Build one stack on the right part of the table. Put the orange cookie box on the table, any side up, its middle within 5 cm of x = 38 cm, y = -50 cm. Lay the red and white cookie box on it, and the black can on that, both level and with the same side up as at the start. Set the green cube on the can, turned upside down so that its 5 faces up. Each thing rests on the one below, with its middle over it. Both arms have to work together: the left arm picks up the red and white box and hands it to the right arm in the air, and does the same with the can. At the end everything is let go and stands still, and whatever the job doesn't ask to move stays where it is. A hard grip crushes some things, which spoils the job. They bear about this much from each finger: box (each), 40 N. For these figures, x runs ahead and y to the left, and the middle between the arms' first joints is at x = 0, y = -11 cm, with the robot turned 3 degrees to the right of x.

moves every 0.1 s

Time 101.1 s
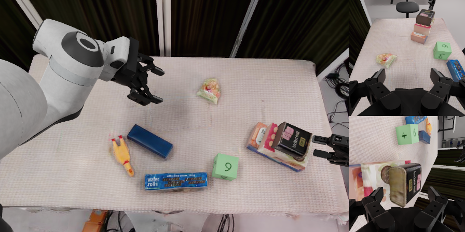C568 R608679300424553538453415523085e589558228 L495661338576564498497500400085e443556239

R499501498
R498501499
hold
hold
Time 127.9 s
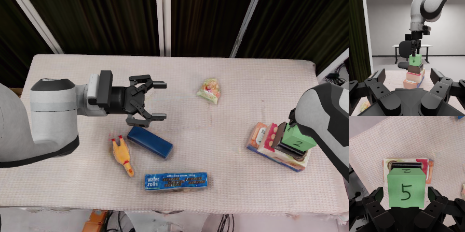C568 R597663306502600502410501543085e556550204 L499650322600500501501500400085e435558245

R497453499
R497446499
R496440500
R496456500
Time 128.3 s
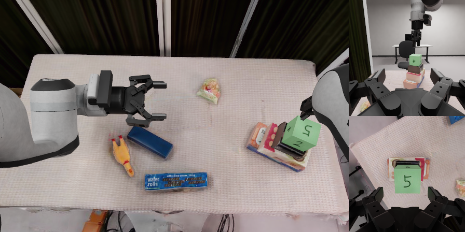C568 R598647306503600502410502543085e553550198 L499650322600500501501500400085e435558245

R496474501
R496492501
R496502501
R496505501
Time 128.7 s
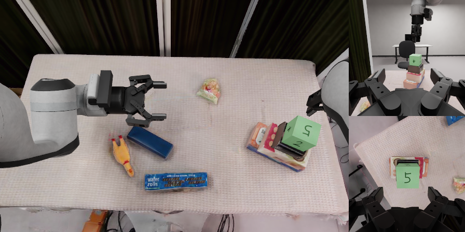C568 R598642305504600502410502543085e551551196 L499650322600500501501500400085e435558245

R496505501
R496504502
R496503502
R497501502
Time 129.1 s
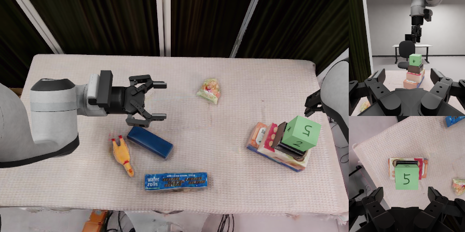C568 R597643305502600501410501543085e552550197 L499650322600500501501500400085e435558245

R498500502
hold
hold
hold
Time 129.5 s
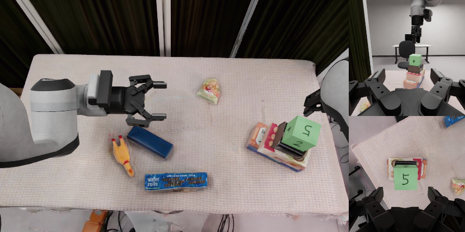C568 R597643306501600502410501543085e552550197 L499650322600500501501500400085e435558245

hold
hold
hold
hold
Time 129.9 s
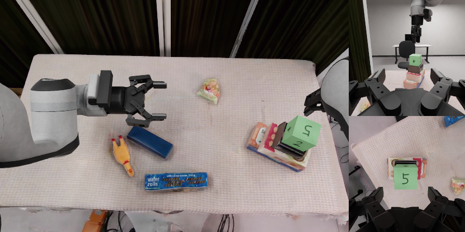C568 R597643306502600502410501543085e552550197 L499650322600500501501500400085e435558245

hold
hold
hold
hold
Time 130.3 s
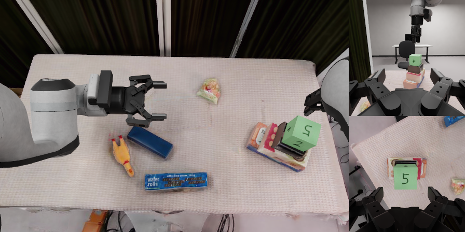C568 R597643306502600502410501543085e552550197 L499650322600500501501500400085e435558245

hold
hold
hold
hold
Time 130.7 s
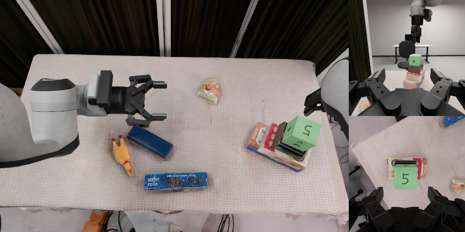C568 R597643306502600502410501543085e552550197 L499650322600500501501500400085e435558245

done
